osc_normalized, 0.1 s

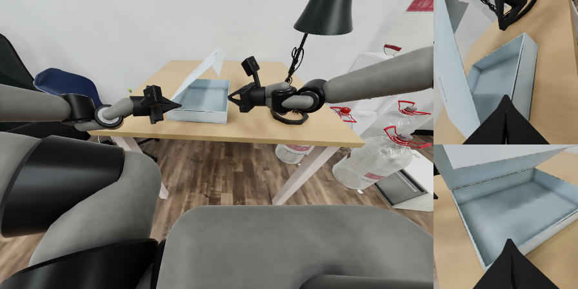R 510 7 95, 58 75 -31, 79 -61 1, 0. L 462 190 90, 51 -81 -28, -65 -16 -74, 0. Base. Camera 63 59 313, 69 0 -72, 0 -100 0

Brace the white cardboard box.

[0.001, 0.044, -0.051, 0.000, 0.003, 0.016, 1.00, -0.007, -0.092, 0.017, 0.012, -0.071, -0.004, 1.00, 0.000, 0.000, 0.000]
